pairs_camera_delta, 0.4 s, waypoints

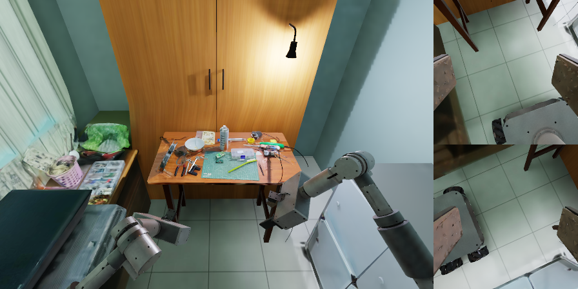R 167 225 668, -43 58 69, 41 -56 72, 78. L -138 280 695, 17 36 92, 95 19 -25, 78. Base. Camera 808, 0 -79 -61

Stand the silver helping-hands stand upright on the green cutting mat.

R: position x=+0 y=+0 z=+0 rotation rx=+0.0 ry=+0.0 rz=+0.0 | L: position x=+0 y=+0 z=+0 grip=-1 | base forward=+20 left=+0 turn_left=+0.0
